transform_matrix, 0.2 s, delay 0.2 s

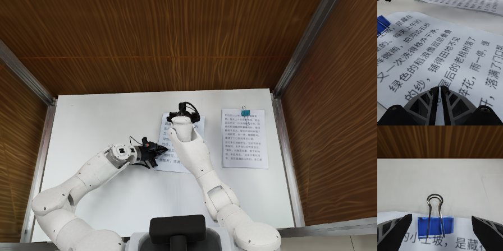R 597 -28 54, 66 -5 -75, -5 -100 2, 72. L 438 72 10, 27 -75 -61, -94 -34 1, 3. Camera 34 -26 1227, 40 -2 -92, -5 -100 -1
right matrix: 0.750 -0.054 0.659 0.597 -0.028 -0.998 -0.050 -0.028 0.661 0.019 -0.750 0.054; gripper: 0.072
left matrix: 0.211 -0.941 0.266 0.438 -0.571 -0.340 -0.748 0.072 0.794 0.006 -0.608 0.010; gripper: 0.003

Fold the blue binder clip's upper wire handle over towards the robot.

right matrix: 0.789 -0.052 0.612 0.594 -0.038 -0.999 -0.036 -0.023 0.613 0.005 -0.790 0.061
left matrix: 0.215 -0.940 0.266 0.438 -0.575 -0.342 -0.743 0.073 0.789 0.006 -0.614 0.007; gripper: 0.002
